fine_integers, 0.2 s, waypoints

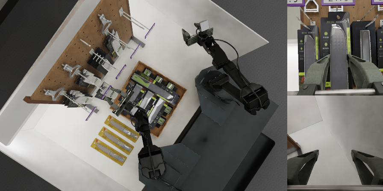R 288 -433 272, 75 -35 -56, -48 -87 -9, 68. L 423 96 365, 90 0 43, 0 -100 0, 38. Camera 251 54 1436, 3 -4 -100, -82 -57 0
28773,-43338,27230,25486,-7165,13860,6847,42282,9590,36501,16729,45,26575,3780

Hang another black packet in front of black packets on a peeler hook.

28774,-43328,27221,25487,-7176,13876,6860,43642,9687,36105,16660,168,26521,0
